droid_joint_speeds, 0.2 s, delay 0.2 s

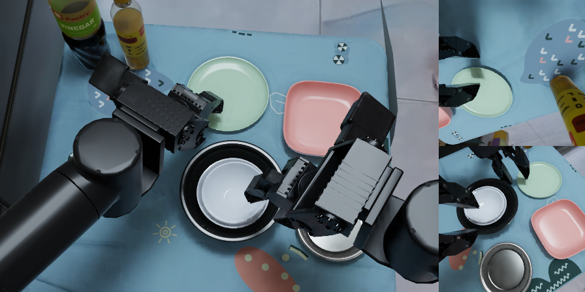R joints -31 -42 58 -108 -133 6 -67, 382 -73 101, 17 28 -95, -47 -82 -32, 12. L joints -34 11 -49 -64 119 -7 53, 536 27 20, 36 -21 -91, 79 -46 42, 15. Camera 152 -21 924, 35 2 -93, 7 -100 0

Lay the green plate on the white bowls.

[0.00, 0.00, 0.00, 0.00, 0.00, 0.00, 0.00, 0.85, -0.01, -0.02, -0.01, 0.05, -0.01, 0.00, -0.03, 0.93]
